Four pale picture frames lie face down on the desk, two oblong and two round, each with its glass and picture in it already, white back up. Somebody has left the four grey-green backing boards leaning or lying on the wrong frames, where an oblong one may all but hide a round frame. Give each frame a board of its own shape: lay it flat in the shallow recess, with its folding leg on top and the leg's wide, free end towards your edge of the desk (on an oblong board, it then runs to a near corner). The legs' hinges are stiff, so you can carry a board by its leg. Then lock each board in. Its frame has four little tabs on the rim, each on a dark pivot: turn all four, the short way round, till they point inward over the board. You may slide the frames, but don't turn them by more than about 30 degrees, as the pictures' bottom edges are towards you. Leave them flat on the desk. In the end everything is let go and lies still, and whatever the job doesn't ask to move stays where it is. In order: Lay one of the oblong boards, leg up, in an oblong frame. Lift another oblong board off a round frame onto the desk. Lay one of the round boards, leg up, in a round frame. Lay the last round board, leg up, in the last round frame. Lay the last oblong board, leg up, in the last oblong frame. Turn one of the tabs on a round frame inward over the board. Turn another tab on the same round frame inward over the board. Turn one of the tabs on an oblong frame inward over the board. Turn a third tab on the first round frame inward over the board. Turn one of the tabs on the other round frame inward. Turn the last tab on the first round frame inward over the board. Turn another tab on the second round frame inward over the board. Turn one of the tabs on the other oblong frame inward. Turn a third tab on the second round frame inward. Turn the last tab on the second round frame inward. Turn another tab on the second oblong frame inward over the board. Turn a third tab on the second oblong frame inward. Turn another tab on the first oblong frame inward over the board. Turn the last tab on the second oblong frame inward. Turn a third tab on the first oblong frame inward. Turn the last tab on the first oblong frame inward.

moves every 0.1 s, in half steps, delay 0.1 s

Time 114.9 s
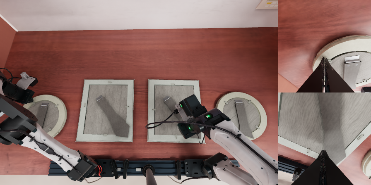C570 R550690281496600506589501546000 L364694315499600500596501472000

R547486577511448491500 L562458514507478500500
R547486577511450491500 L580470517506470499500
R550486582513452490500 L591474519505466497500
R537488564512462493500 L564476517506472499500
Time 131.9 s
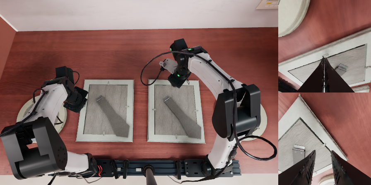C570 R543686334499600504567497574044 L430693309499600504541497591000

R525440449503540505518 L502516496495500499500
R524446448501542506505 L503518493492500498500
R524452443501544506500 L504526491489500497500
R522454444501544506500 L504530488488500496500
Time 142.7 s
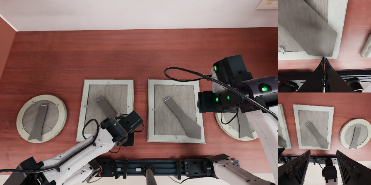C570 R560645294500599516600500499066 L480695267502600499600498495000

L493504500
L496502500
hold
hold
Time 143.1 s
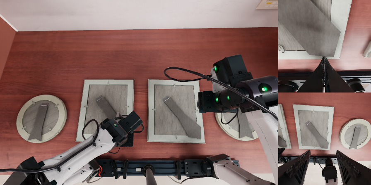C570 R560645294500599516600500499066 L479695267501600499600499496000

hold
hold
hold
L496500505500498500500
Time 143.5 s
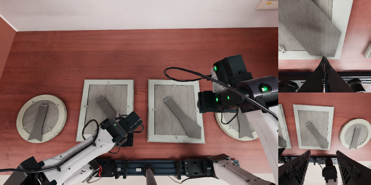C570 R560645294500599516600500499066 L479696267501600499600499496000

L492500510500494500500
L490500511500492500500
L490500511500492500500
L492500510500492500500
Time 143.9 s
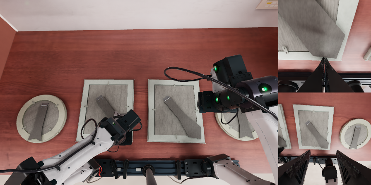C570 R560645294500599516600500499066 L478696268501600499600499500000

L491500508500492500500
L491500508500494500500
L490500511500492500500
L494492506501498502500
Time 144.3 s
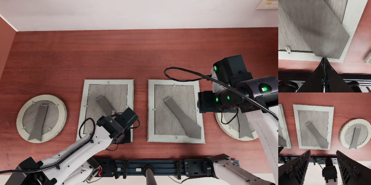C570 R560645294500599516600500499066 L476696269501600499600499505000

L500486500
L503468501
L505448504
L514452512506502494500
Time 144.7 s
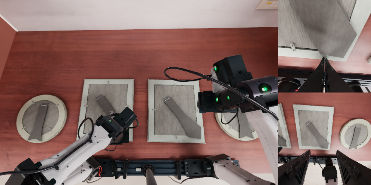C570 R560645294500599516600500499066 L474694268498600497600502507000

L519468516508504493500
L513482511504502495500
L511486507
L511486507
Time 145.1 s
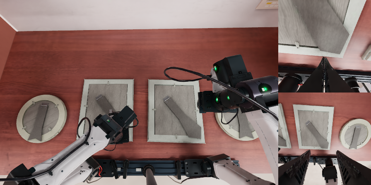C570 R560645294500599516600500499066 L475691269499600498600501507000

L511486507
L511488507
L508492505
L504496500
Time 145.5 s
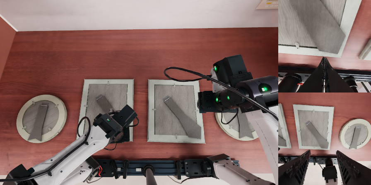C570 R560645294500599516600500499066 L476690270500600500600500507000

hold
hold
hold
hold
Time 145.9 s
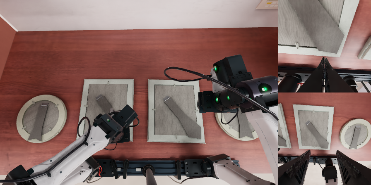C570 R560645294500599516600500499066 L476689270501600500600499506000

L491480508505502501540
L481460519510500501540
L468430536522502501540
L455412549529504501527
L449402554534506503518
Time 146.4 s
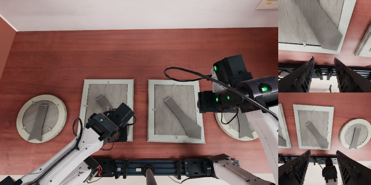C570 R560645294500599516600500499066 L473681272501600505600498507055

L446400558535510504505
L445400557535510507500
L443400553533512508500
L452416543527512509500
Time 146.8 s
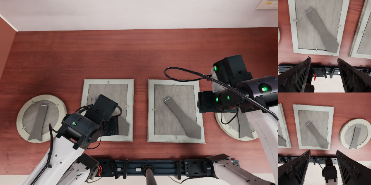C570 R560645294500599516600500499066 L465664280503597523600496506066

L460434534521512508500
L473466521510510508500
L484486512504508507500
L491498505501506506500
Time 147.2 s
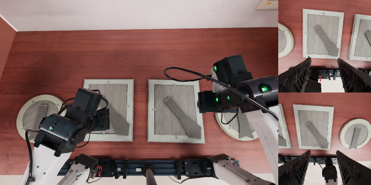C570 R560645294500599516600500499066 L460653285502594534600497502066

L493502504
L493502504
L493502504
L493502504
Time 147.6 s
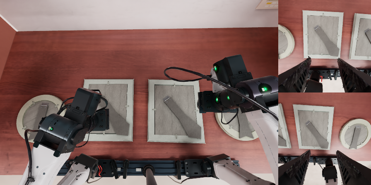C570 R560645294500599516600500499066 L460653286502594534600498500066

L495502503
L497502502
hold
hold
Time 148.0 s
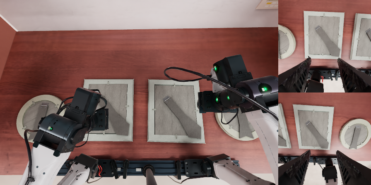C570 R560645294500599516600500499066 L459653286501594534600499500066

hold
hold
hold
hold
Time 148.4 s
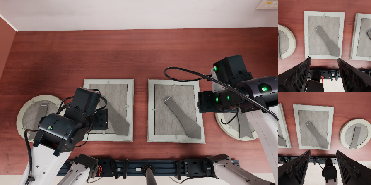C570 R560645294500599516600500499066 L459653286501594534600499500066

hold
hold
hold
hold
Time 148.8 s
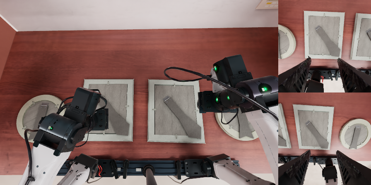C570 R560645294500599516600500499066 L459653286501594534600499500066

hold
hold
hold
hold
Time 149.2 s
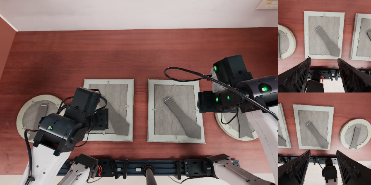C570 R560645294500599516600500499066 L459653286501594534600499500066

done
